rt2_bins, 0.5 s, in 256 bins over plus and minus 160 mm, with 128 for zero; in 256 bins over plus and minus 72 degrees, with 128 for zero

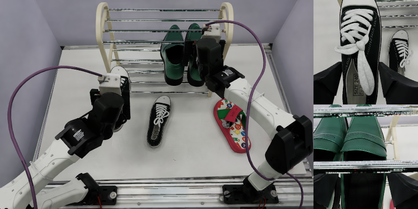R 463 -117 285, 95 -1 -32, -2 -100 -2, 86. L 259 188 271, 90 -2 -44, -4 -100 -3, 61. Camera -144 44 952, 50 0 -87, -1 -100 -1

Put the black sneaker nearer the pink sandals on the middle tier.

0 100 121 126 127 129 123 0 206 126 136 128 127 128 197
